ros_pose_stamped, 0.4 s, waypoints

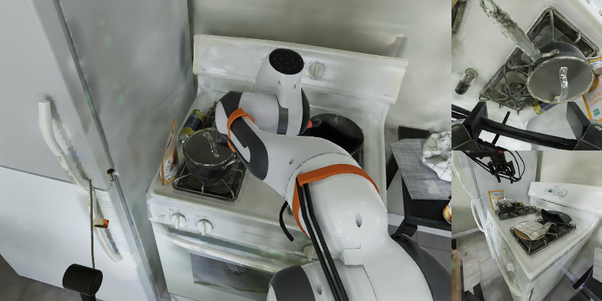R 509 204 269, 36 22 -91, -53 85 -1, 88. Camera -232 122 970, 67 14 -73, 20 -98 0
pose: {position: {x: 0.5091, y: 0.2044, z: 0.2688}, orientation: {x: -0.270, y: 0.938, z: 0.057, w: 0.208}}
gripper: {position: 0.0880}

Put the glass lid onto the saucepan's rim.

pose: {position: {x: 0.5012, y: 0.1992, z: 0.2717}, orientation: {x: -0.283, y: 0.935, z: 0.061, w: 0.203}}
gripper: {position: 0.0881}
